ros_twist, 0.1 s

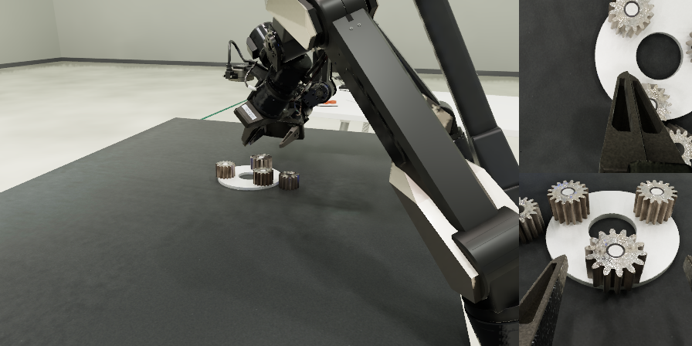R 376 -175 61, 18 96 -22, 98 -18 0, 77. L 379 -26 110, 58 -27 -77, -39 -92 3, 0. Camera 99 760 332, 29 -90 -34, -95 -30 0

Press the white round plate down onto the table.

right_twist: {linear: {x: 0.000, y: 0.000, z: 0.000}, angular: {x: 0.00, y: 0.00, z: 0.00}}
right_gripper: {position: 0.076}
left_twist: {linear: {x: -0.078, y: -0.157, z: -0.075}, angular: {x: 0.07, y: -0.03, z: -0.13}}
left_gripper: {position: 0.000}
